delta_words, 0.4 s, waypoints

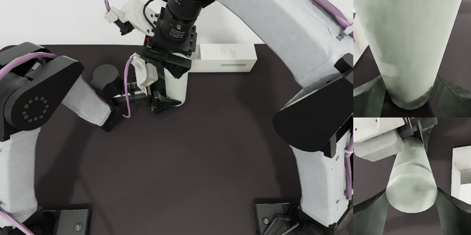R 7 377 301, -29 96 4, 12 0 99, 60. L 6 514 299, 98 2 20, 20 -2 -98, 60. Camera 549, 2 92 39, 100 -2 0

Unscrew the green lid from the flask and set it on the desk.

R right 1 up 34 away 2 tipaway 3 ccw 1 tipleft 3 close 41 L right 0 tipaway 0 close 41
